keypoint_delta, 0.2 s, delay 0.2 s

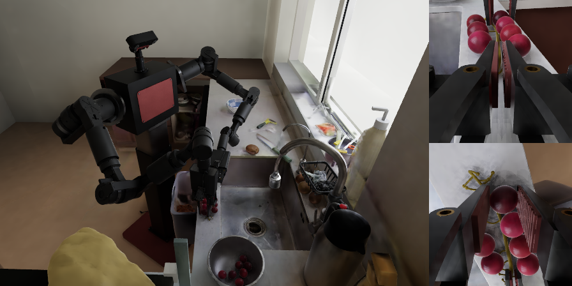R -39 803 693, -1 100 0, -93 -1 36, 26. L -14 806 800, -20 28 -94, -98 0 21, 3. Camera 824, 0 57 82, 100 0 0

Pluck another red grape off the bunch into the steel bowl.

R492499501494500502504500498 L500500500504500499495500501
